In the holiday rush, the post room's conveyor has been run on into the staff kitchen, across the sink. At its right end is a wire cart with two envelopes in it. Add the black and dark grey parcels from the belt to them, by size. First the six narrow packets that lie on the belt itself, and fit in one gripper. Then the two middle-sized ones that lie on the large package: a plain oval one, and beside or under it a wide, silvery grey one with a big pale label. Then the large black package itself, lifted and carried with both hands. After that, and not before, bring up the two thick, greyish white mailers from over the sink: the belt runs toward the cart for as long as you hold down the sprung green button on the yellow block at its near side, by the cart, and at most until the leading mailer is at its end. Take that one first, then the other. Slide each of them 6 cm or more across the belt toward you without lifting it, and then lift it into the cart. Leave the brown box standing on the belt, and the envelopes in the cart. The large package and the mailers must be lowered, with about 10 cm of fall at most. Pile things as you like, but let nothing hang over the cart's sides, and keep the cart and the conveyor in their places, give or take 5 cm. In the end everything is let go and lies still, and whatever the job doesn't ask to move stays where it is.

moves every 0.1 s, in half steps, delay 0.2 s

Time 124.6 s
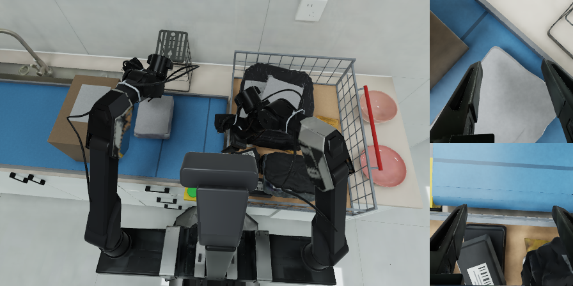C566 R508694338441581502504500600072 L436692390459574553577498564053

L490508503
hold
hold
hold
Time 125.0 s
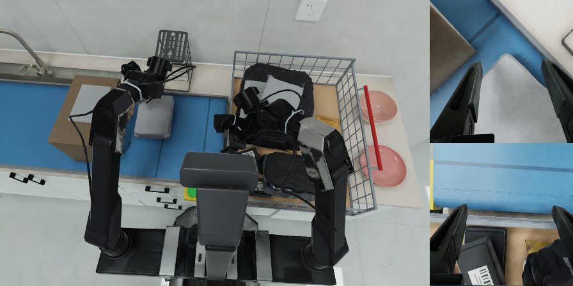C566 R507694338441581502504500600072 L433696391455574550573499568053

L490514507494498496500
L485530513489498491500
L483544515489496489500
L485552511489498491500
L494546504494500496500
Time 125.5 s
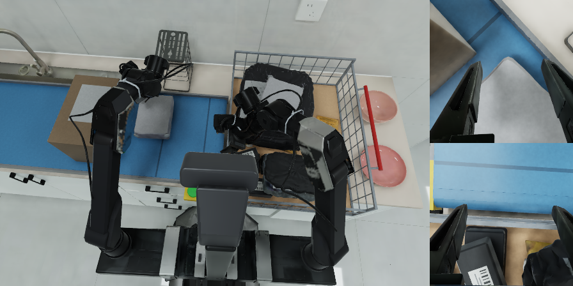C566 R507694338441581502504500600072 L431699392457578546572499569053

L498540500
L515538481492500499500
L527534464488502497500
L542524451488504497500
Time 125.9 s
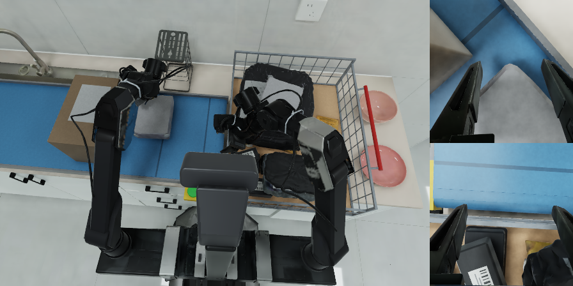C566 R507694338441581502504500600072 L429707393459580543571499570053

L550518440488504495500
L557516431488506495500
L559516429488506495500
L559518427486506495500
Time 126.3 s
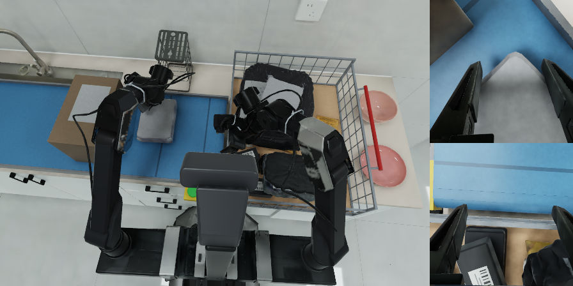C566 R507694338441581502504500600072 L435708386461582541571499571053

L557518427486506495500
L557518427486506495500
L557518426486506495500
L557518426486506497500
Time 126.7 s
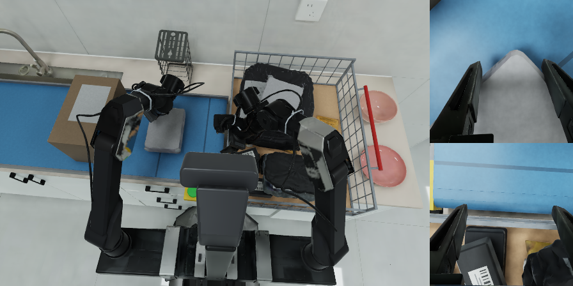C566 R507694338441581502504500600072 L444708376464585539571498571053

L556518424486506497500
L551518432486506497500
L543518439486506497500
R496504502 L529514458490504499500
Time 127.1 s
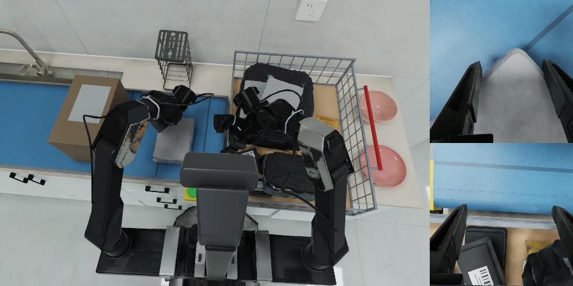C566 R507694338441581502504500600072 L453708365466587537571497571054

R494506500 L520508470492504499500
R492510501 L507482487496504500460
R492508501 L498456496498502500460
R492510501 L496440494498516496460
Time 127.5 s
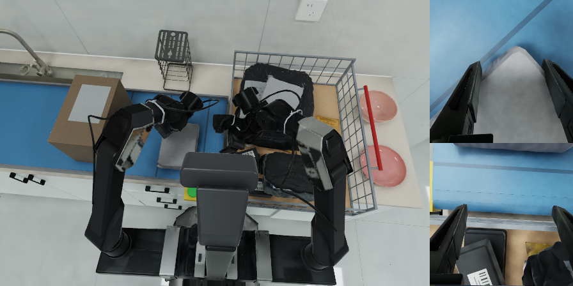C566 R506694338441581502504500600072 L457708360467588535571498570048

R490512501 L495436492499532492477
R486516501 L489452487503542490495
R484518499 L480480477505548492500
R484520499 L475502468504550494500
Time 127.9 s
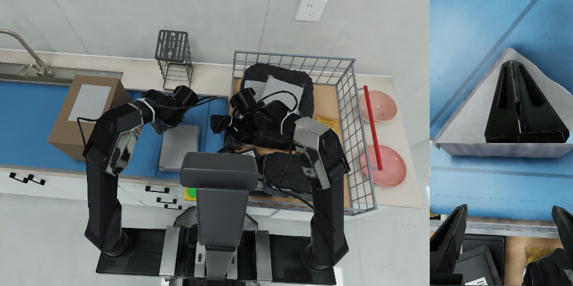C566 R504696339441580503504500600072 L457698359476589539582497557000

R482520499 L473508464504550496500
R484520501 L473508462508550495500
R484520501 L473506460510550495500
R486518501 L471510458512550497500
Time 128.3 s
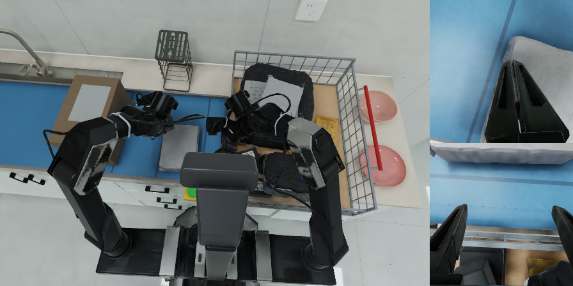C566 R501699339441580502504500600072 L454697354497588547597492522000

R486518501 L473512458516550497500
R486516501 L473516458518548497500
R486516501500498498500 L475518458518546497500
R488514501 L477520462520546498500
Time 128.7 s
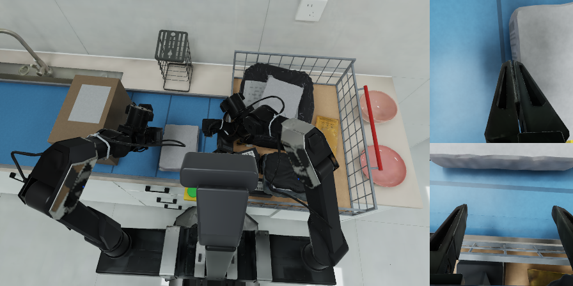C566 R498702339441581502504500600072 L450699346519583553598489481000

R490510501 L479522463522546500500
R494506500 L482524469520538500500
R494504500 L486526475518532499500
R494504502 L495524484514524499500
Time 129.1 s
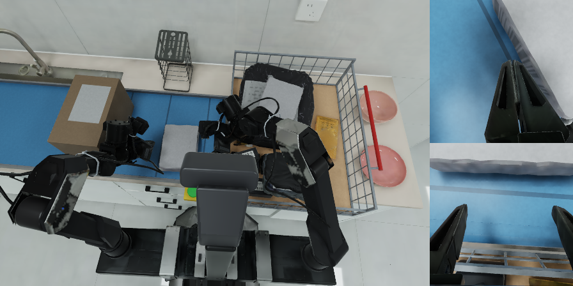C566 R496705339441581501503501600072 L447702340540573555584494447000

R494506502 L497524490508514499500
R496504502 L500516494504508500500
L498508498
hold
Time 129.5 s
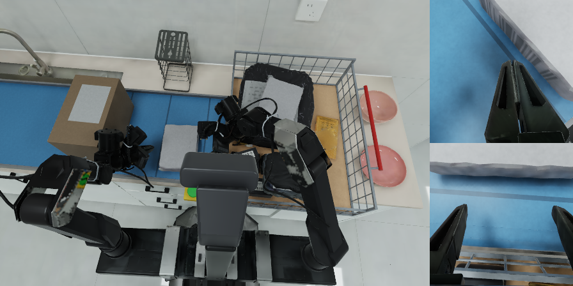C566 R495706339441581501503501600072 L447705337549567555575500434000

hold
hold
R492514499 L504516506
R482528497500502500500 L509528513498502500500
R471542494 L519538513
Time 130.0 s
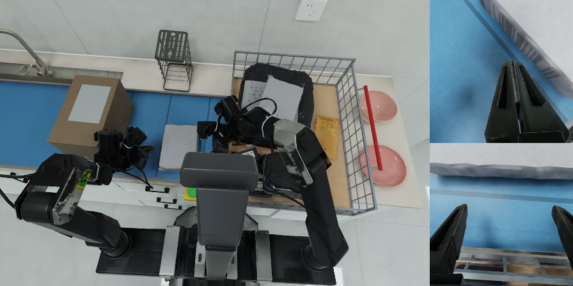C566 R494706340441581502504500600072 L446705337549567556575501433000

R467546490500502498500 L527540514498504500500
R459528493500500502500 L538526505498506498500
R455508493 L544512495498506498500
R464494499502496506500 L536498493500508496500
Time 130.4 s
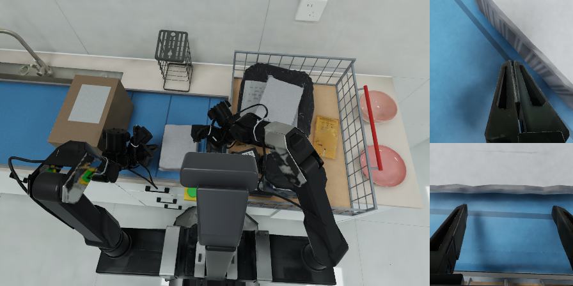C566 R489712339441581503506500600072 L450711341550567555573500432000

R474488500505496508500 L525494492500508494500
R470482498505496512500 L527492492501510492500
R466476499505494514500 L529488492501512492500
R466464499507494514500 L530474494503512492500
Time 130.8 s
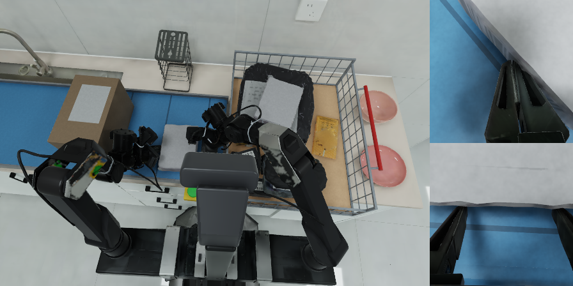C566 R486714339442581503505501600072 L453713341550568554573500432000

R466450499507496515500 L529466492501512492500
R466438501507496515500 L529452492503512492500
R468428504507496515500 L530440498505512492500
R468430504509496515500 L530442498507512489500
